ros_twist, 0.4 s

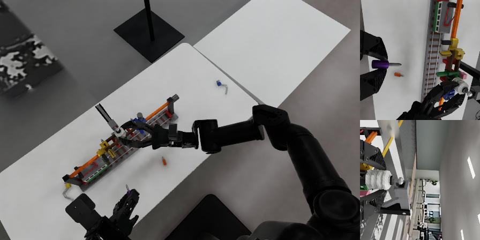R 598 -29 255, 75 66 9, 66 -75 4, 35. L 395 88 294, 43 -37 -82, -15 -93 34, 13. Camera 242 6 1053, 28 -27 -92, -69 -72 0

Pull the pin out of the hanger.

right_twist: {linear: {x: 0.022, y: -0.001, z: -0.002}, angular: {x: 0.00, y: 0.00, z: 0.00}}
right_gripper: {position: 0.000}
left_twist: {linear: {x: 0.000, y: 0.000, z: 0.000}, angular: {x: 0.00, y: 0.00, z: 0.00}}
left_gripper: {position: 0.000}
